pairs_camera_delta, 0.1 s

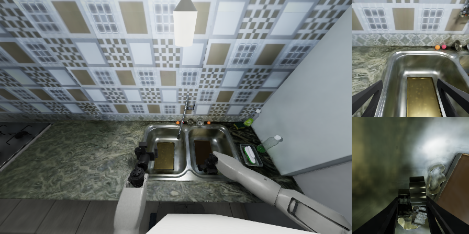R 273 447 826, -1 77 64, -19 -63 75, 43. L -177 192 654, 2 -45 89, 100 2 -1, 89. Base. Camera 805, 0 -67 -74

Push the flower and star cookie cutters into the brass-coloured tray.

R: position x=+3 y=-16 z=-16 rotation rx=+0.3 ry=-0.1 rz=-0.3 grip=-11 | base forward=+0 left=+0 turn_left=+0.0
